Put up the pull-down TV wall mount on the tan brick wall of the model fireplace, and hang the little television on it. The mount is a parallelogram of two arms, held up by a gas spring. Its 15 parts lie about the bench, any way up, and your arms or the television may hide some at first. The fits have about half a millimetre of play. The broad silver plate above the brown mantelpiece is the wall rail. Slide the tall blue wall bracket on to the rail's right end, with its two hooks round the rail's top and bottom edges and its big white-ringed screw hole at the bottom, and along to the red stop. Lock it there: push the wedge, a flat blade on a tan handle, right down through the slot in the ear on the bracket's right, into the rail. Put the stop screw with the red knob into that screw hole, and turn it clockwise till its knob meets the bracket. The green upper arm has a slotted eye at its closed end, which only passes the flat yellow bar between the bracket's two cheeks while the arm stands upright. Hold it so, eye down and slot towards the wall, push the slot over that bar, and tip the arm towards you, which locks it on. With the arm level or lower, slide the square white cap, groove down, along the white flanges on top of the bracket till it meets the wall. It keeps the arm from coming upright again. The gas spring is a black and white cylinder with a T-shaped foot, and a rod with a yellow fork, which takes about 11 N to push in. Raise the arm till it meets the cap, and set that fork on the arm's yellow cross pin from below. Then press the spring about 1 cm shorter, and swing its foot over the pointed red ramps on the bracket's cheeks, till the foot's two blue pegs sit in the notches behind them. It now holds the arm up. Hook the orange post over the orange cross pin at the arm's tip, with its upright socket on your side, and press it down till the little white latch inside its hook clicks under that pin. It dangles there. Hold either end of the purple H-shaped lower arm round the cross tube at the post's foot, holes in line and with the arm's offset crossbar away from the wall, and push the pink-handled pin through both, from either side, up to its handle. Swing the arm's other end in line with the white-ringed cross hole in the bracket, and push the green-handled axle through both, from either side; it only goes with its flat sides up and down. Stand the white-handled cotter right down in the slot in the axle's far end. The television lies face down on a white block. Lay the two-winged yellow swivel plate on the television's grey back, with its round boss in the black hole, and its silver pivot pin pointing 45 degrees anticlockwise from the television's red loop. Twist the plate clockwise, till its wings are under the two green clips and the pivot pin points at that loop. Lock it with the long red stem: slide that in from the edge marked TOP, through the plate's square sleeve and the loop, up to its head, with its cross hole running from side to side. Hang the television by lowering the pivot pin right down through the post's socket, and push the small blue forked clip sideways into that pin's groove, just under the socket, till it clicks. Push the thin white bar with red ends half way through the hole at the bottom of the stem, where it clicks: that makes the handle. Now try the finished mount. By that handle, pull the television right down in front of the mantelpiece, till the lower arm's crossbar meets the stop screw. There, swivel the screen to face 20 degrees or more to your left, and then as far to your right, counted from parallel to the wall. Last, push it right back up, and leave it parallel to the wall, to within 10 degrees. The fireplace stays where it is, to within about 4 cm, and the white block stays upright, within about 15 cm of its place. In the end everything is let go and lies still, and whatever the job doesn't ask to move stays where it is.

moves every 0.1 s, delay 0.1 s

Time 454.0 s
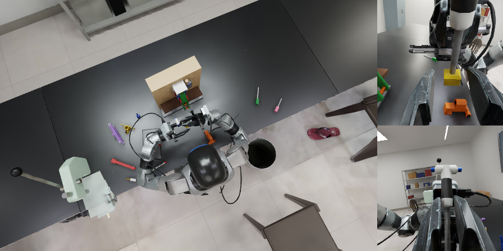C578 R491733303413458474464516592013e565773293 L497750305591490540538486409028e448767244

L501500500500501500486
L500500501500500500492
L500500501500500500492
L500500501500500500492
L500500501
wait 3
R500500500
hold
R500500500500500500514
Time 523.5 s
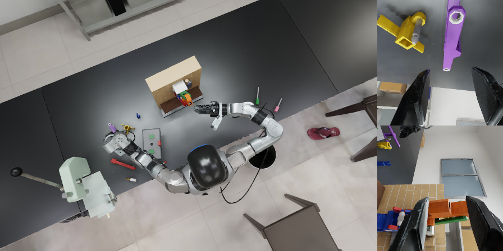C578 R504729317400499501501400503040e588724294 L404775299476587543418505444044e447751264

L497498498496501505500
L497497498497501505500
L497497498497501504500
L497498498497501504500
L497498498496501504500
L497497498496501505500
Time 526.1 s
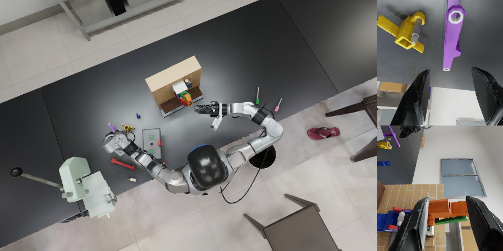C578 R504729317400499501501400503040e588724294 L404775299476587543417505444044e447751264

L495501499495502506500
L493504500495502507500
L493505501495503507500
L494505500495502506500
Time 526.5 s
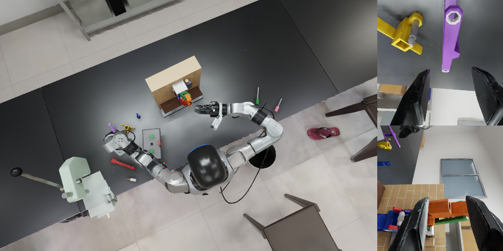C578 R504729317400499501501400503040e588724294 L403776300475587542417503445044e447751265

L494505499495502506500
L495505500496502505500e507504508
L495504500496502505500e508504509
L493503497495500506500
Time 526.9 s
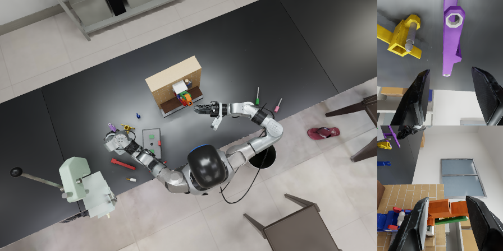C578 R504729317400499501501400503040e588724294 L403779301475587542416502446044e449752266

L491500495495500506500
L492500498496501506500
L494499498496501506500
L495498500497501505500
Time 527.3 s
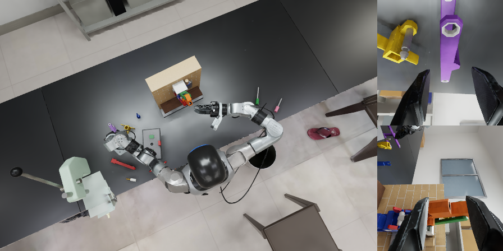C578 R504729317400499501501400503040e588724294 L402781301474588541416500446044e450753268

L495499500497501505500e506500508
L495501500497501505500e507500509
L493500497496501506500
L491499495495500506500
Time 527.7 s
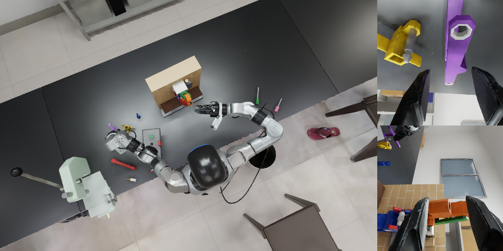C578 R504729317400499501501400503040e588724294 L403783302475587542416502446044e452753270

L492499498495500506500
L493499499496501506500
L494497499497501505500
L495495499497502505467
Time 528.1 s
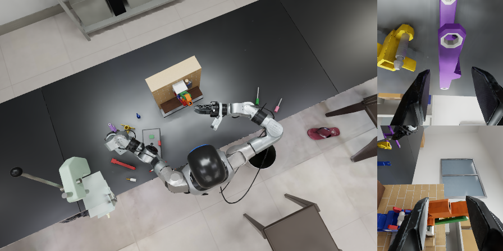C578 R504729317400499501501400503040e588724294 L401785302474588541416501445044e452753270

L496495498496501505467
L495494498497501506480
L494494498497501506489
L494493498497501506489
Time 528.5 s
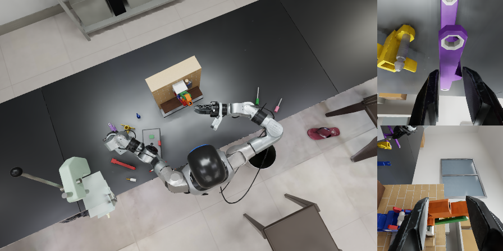C578 R504729317400499501501400503040e588724294 L402785302474588541416501446024e452753270

L495494498496501505489
L495494498496501505490
L495494497496501506490
L494494497497501506490
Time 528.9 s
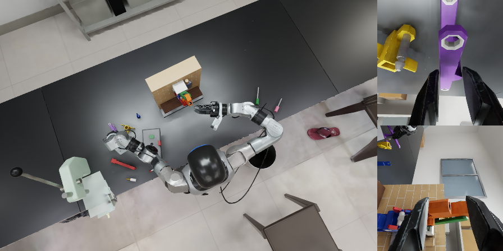C578 R504729317400499501501400503040e588724294 L402785302475588541416501446024e452753270

L494493497497501506490
L495494498496501505490
L494494497496501506490
L494494497496501506490
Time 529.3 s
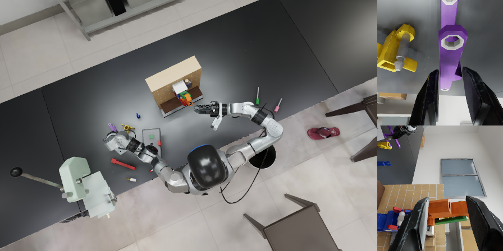C578 R504729317400499501501400503040e588724294 L402785302475588541416501446024e452753270

L494494497497501506490
L494494497497501506490
L494494497496501506490
L495494498496501505490
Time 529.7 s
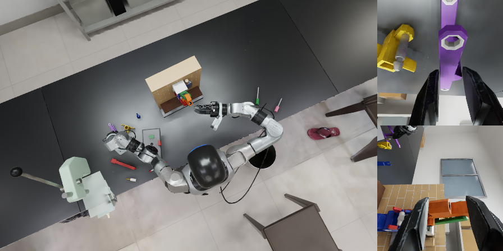C578 R504729317400499501501400503040e588724294 L401785302474587541416501446024e452753270

L495494498496501505490
L495494498497501505490
L495494497497501506490
L495494497497501506490
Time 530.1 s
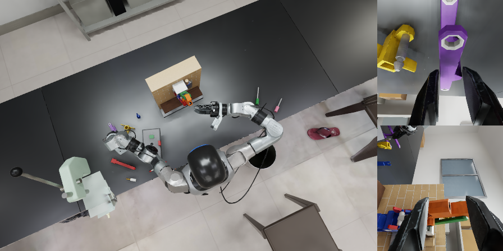C578 R504729317400499501501400503040e588724294 L402785302474588541416501446024e452753270

L494493497496501506490
L495494498496501505490
L495494498496501505490
L495494498496501505490
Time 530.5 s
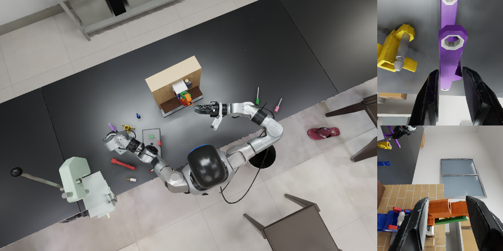C578 R504729317400499501501400503040e588724294 L402785302474588541416501446024e452753270

L495494498496501506490
L495494497497501506490
L494493497497501506490
L495494498496501505490e502499503
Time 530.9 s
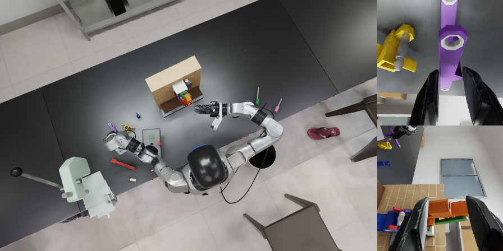C578 R504729317400499501501400503040e588724294 L402785302474587541416501446024e452753270

L495494498496501505490
L494494496496500506490
L493494495496500506490
L493494496496500506490
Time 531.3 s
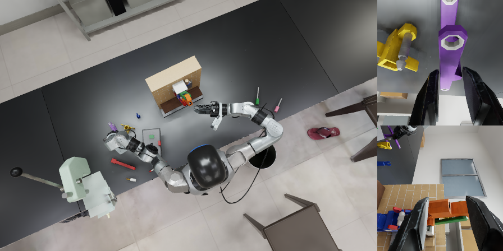C578 R504729317400499501501400503040e588724293 L402785302475587542416502446024e452752271

L494494496495501506490
L494494496495501506490
R507503500499502503500 L494487496495501506490
R514507500499505506500 L494479496495501506490
R526513501497509511500 L495475496496500506490
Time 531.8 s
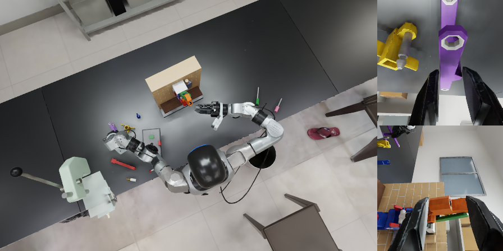C578 R506730318400498505502400504040e588722292 L402784303475587542416502446024e452752271

R534514502496512517500 L494476495495500507490
R543520505493517520500 L494481495495500507490
R549524508491521521500 L493483495495500507490
R551528507489522519496 L493488495496500506490
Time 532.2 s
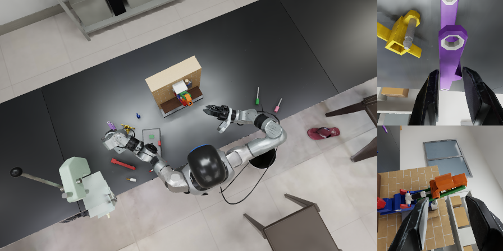C578 R518734320405479522523403506040e586712288 L402779303475587542416502446024e452749271

R550528506488522518500 L493491496496500506490
R549527506487522518500 L494492496496500506490
R548526506487522517500 L494492496496500506490
R546527507486521516500 L494492496496500506490
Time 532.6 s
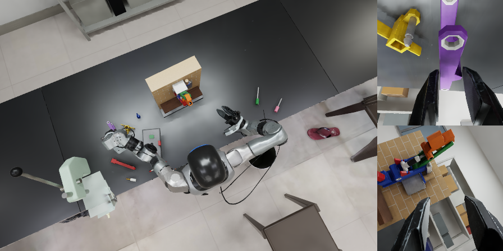C578 R535743323422462550548413510037e588718289 L402778303475587542416502446024e451749271

R531519503490514509500 L493492496496500507490
R530512503492514511500 L493492496496500507490
R529504506494514515500 L493492496496500507490
R537510508490518519500 L494493496495500506490
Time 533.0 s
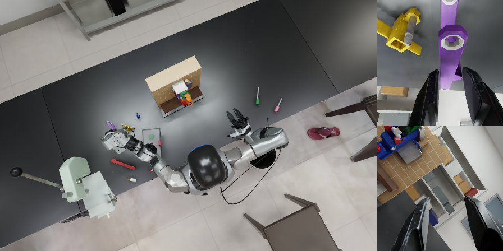C578 R549752324441463571561422511037e592725286 L402778303475587542416502446024e451749271

R540518507486519517500 L494493496495500506490
R543524505482520517500 L494493496495500506490
R543525505481519516500 L493492495496500507490
R543526504480519517500e506510481 L493492496496500507490
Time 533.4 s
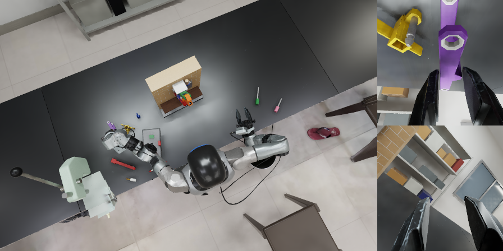C578 R563756328468464587579438503037e596732279 L402778303476588542416502446024e451749272

R544528503479519517500e506508480 L493492495496500507490
R543525504480519518500 L494493496495500506490
R540523505481518518500 L494493496495500506490
R541525503480518518500 L494493496495500506490
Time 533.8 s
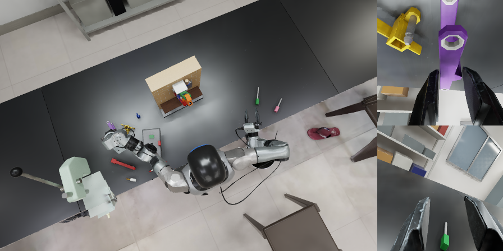C578 R578764330496481598590456495037e598734274 L402778303476587542416502446024e451749272

R542528501479518518500 L493493495496500507490
R543528501479519518500e499492502 L493492495496500507490
R544529500479519518500e498490505 L494493496497500506490
R545528500479519518500 L496496497497500504490
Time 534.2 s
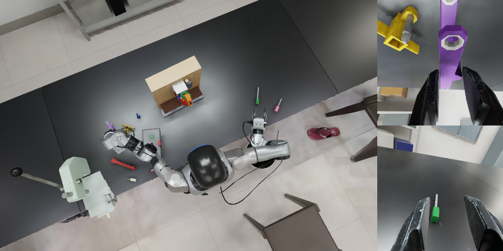C578 R592771333519505598595473483037e597732276 L402777302473587541416500446024e451749272

R543526501480518519500 L496496497497500504490
R544527498480519518500 L496497497497500504490
R543525495482519516500 L496496497497500504490
R539523495484517515500 L496496497497500504490
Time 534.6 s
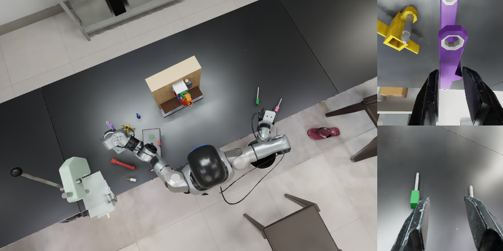C578 R606779335533532589594489469037e595727280 L402777302473587541416499446024e451749272

R531519497488514513500 L497497498497501503490
R522509506493510512500 L497496497497501504490
R512505512495504509500 L497496498497501504490
R513507503493504506500 L495495497497500504490
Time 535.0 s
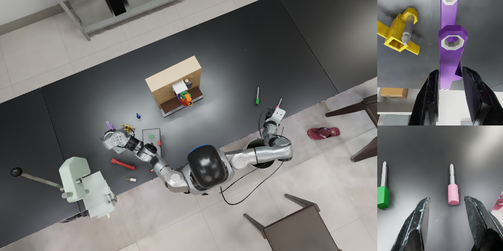C578 R616785335541549577588499453037e597726274 L402777302474587541416499446024e451749272

R510507500494502503500 L496496497497500504490
R507505498496502502500 L497496498498500504490
R505503497 L496496498498500504490
R503502497e501504494 L496497498497500504490
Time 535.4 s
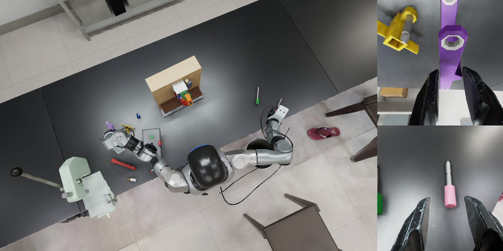C578 R619787336540555573587502451037e598728270 L401777302473587541416499446024e451749272

R503502497e501503495 L497497498497500503490
R503501497 L497496498498500503490
R503501496 L497496498498500503490
R502500497 L496496498498500504490
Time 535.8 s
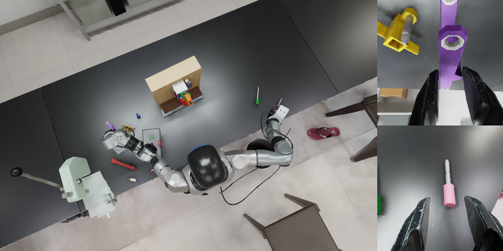C578 R619787336540556572586503450037e598729269 L402777302473588540416499446024e451748272

R502501497 L496496498498500504490
R502501497 L497495498498500503490
R502501497 L497496498498500503490
R502501497 L497496498498500503490
R502501497 L496496498498500504490
R502501497 L496496498498500504490
R502501497 L497496498498500504490
R502501497 L497496498498501503490
R502501498 L497496498498500503490
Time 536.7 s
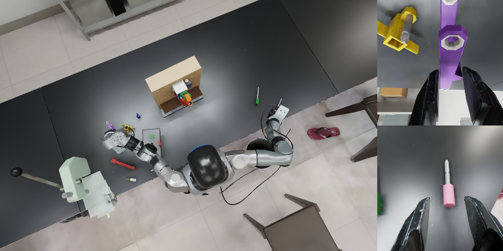C578 R619787336541556572587502450037e599729269 L401777302473587540416499446024e451748272

R501501498 L497497497497500503490
R501501499 L497496498498500504490
L497496498498500504490
L496496498498500504490
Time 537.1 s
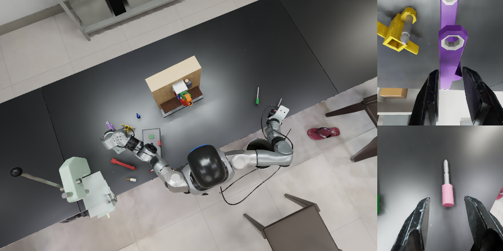C578 R619787335541556572587502450037e599729269 L401777302473587540416499446024e451748272

L497497498497500503490
L497497498497501503490
L497497498497501503490
L496496498498500504490
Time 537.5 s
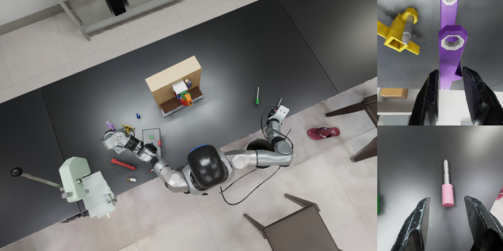C578 R619787335541556572587501450037e599729269 L402777302474588540416499446024e451749272

L496495498498500504490
L496495498498500504490
L497496498498500503490
L497496498498500503490
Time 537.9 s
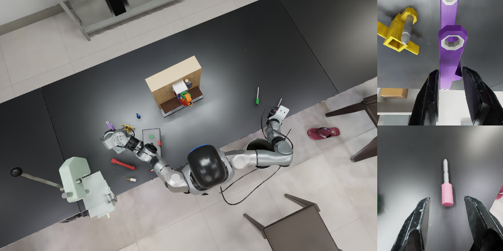C578 R619787335541556572587501450037e599729269 L402777302473588540416499446024e451748272

R501503501 L497496498498500503490
R503507502500499499500 L496496498498500504490
R504509502 L496496498498500504490
R505510501e502518493 L496496498498500503490
R504507500e502517490 L497497498498500503490
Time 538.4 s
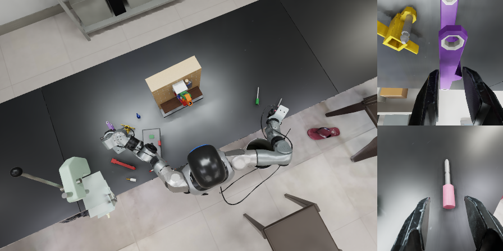C578 R620789337540555573587502451037e599731269 L401777302473587540416499446024e451748272

R503506501 L498497498498501503490
R502502505 L498497498498500503490
R503503505 L498497498498500503490
R503506502e499514495 L498498498498500502490
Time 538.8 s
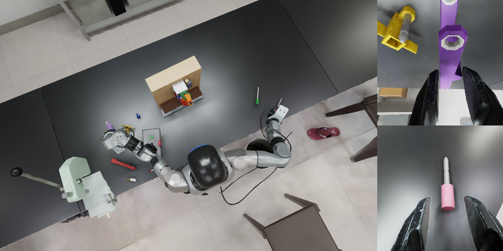C578 R621792337541555573587501451037e599736267 L401777302472587540416498446024e451748272

R502505502e499515494 L498498499498500502490
R502503503 L498499499498501502490
R502498505 L498498499498500503490
R501499504 L498497499
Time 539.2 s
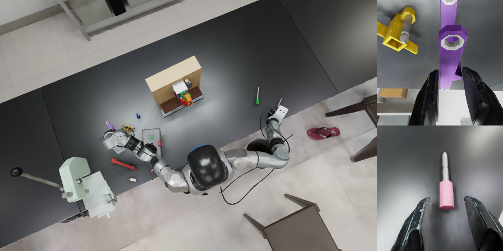C578 R622794338541556572587501451037e599741266 L401777302473588540416498446024e451748272

R500502504 L497497498
R500503505 L497498498
R501504503e498510499 L498498498
R501503503e498510498 L498498498
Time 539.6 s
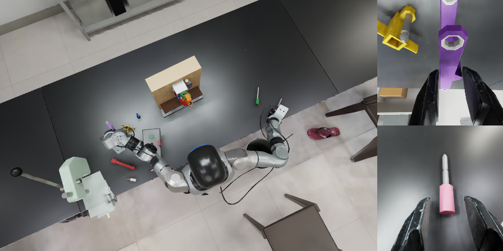C578 R622796339541556572587501451037e598743267 L401777302472587540416498446024e451748272

R502501504 L498498498
R502500506 L497499498
R501500504 L497498498
R500500502501499500470 L498498498
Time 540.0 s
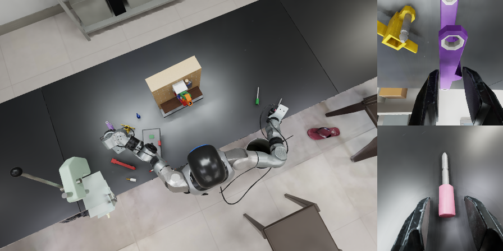C578 R623796340541556572587500450037e598745267 L401777302472587540416497446024e451748272

R498499501501499500470 L499499499
R497499502501499500483 L498498498
R498499502500499500493 L498498498
R498499501500499500493 L498498498
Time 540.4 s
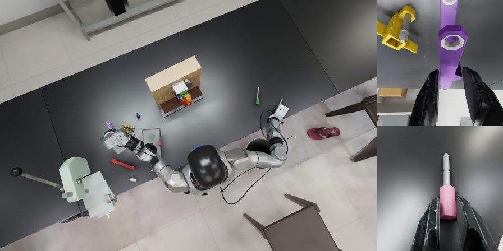C578 R623796340541555573587500451015e598746267 L401777302472587540416498446024e451748272

R498500501500499500493 L497498498
R497499502 L497499498
R498499501 L498499498
R498499501 L498498498
R498499501 L498498499
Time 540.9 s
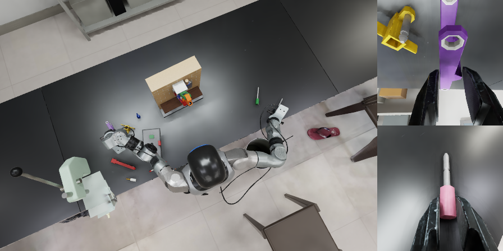C578 R623796340541555573587500451015e598745267 L401777302472587540416497446024e451748272

L498498498
R498499501 L498498498
L498498498
L498498498
L498498498
L498498498
L497498498
L497499498
L498499498
L498498498
L498498499
L498498498
L498498498
L498498498
L498498498
L498498498
L497498498
L497498498
L498499498
L498498498
L498498499
R502490501 L490491498498502507490
R504481500 L482484498497503512490
R496474501502497499490 L472471500497506520490
R486472503505493498490 L466463502496507525490
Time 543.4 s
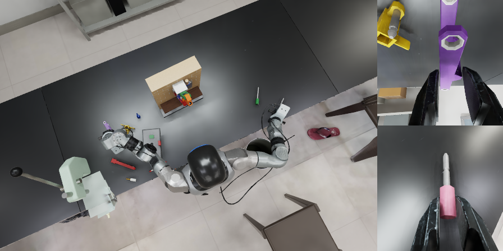C578 R624793339541555573588498452015e598742266 L398774301466586539416490447024e451747271

R472474506510486494490 L462453504497507530490
R463476508513481490490 L462446506498507532490
R457475508516477487490 L465441507499506533490
R456476506515475486490e498507485 L468438508500505534490
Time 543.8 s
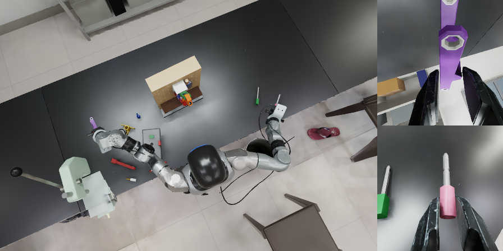C578 R615784341532544584594495466015e599739262 L385759303443571541420462453024e449743271

R455477504515474486490 L473435507501504534490
R455477503515474486490 L477432507502503534490
R454475504515473485490 L482429505503502534490
R454478502515474486490 L486427504504502534490
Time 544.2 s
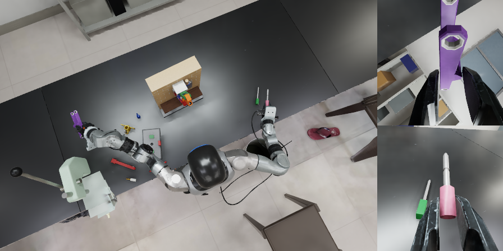C578 R600776343510524596598483494015e598741258 L376739304422544545438436454024e448739270

R455479501515474486490 L491427501504501533490e501490502
R455479501515474486490 L496426500505501534490e501488502
R457480500514475486490 L501429495505499533490
R457480500514475486490 L504431492505498533490
